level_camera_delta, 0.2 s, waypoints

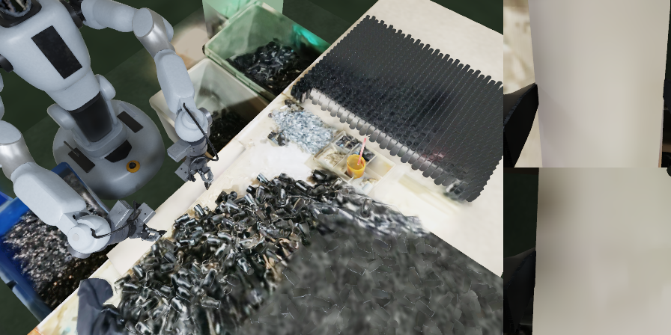R -319 1083 335, 32 88 35, 76 -2 -66, 78. L -185 1077 489, -5 98 -19, -75 9 66, 78. Camera 1095, 0 89 45, 100 0 0

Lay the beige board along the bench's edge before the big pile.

R500501500500500500459 L500500500500500500459
